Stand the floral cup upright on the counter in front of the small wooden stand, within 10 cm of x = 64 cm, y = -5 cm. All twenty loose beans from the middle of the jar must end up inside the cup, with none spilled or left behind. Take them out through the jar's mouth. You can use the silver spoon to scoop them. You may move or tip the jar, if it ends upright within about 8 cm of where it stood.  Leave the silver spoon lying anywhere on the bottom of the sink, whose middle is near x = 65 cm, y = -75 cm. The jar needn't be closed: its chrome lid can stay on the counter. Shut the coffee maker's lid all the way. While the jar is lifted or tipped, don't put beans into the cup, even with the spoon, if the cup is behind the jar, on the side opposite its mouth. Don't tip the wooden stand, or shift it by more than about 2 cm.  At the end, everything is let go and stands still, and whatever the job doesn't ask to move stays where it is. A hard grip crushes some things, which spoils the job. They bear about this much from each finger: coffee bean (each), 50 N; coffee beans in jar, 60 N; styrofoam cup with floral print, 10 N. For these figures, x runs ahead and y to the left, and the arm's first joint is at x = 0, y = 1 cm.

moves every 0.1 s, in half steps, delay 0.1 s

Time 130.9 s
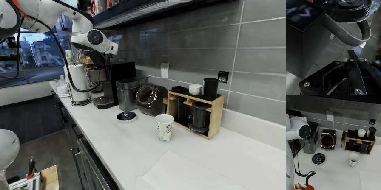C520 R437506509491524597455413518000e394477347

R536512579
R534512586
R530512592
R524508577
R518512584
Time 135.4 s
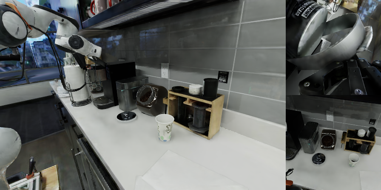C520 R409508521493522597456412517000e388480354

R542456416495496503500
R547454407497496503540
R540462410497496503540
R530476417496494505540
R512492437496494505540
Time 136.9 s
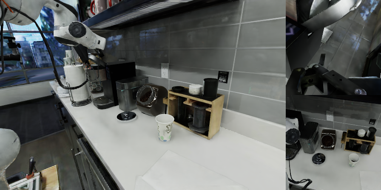C520 R423497500494524597455413518088e392472335

R496502476497494503500
R493504479497496503500
R493504481
R495504482
R494502484
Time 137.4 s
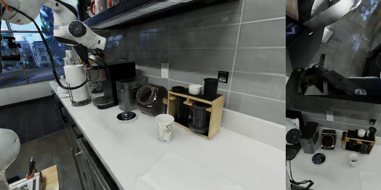C520 R423498499493524597456412519088e393471334

R496500486
R496500493
R497500497
hold
hold
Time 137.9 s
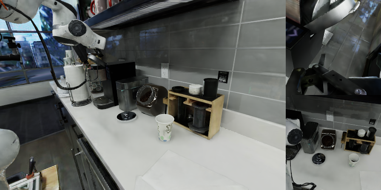C520 R422498497491525596456412519088e393471331

R503500505
R503500505
R503500505
R503500505
R503500505
R503500505
R501500504
R501500504
R501500504
R501500504
R501498504
R501498502
R501498502
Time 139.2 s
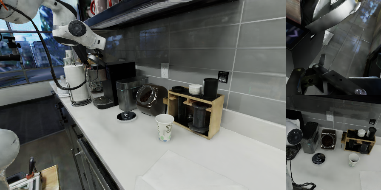C520 R422498497491525596456412519088e393471332

hold
hold
hold
hold
hold
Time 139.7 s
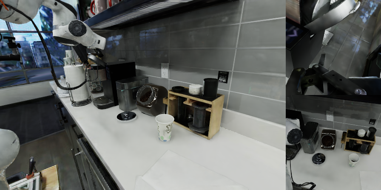C520 R422498497491525596456412519088e393471332

hold
hold
hold
hold
hold
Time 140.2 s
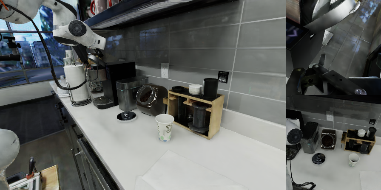C520 R422498497491525596456412519088e393471332

hold
hold
hold
hold
hold
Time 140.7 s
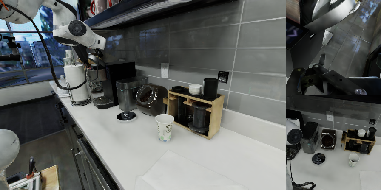C520 R422498497491525596456412519088e393471332

done
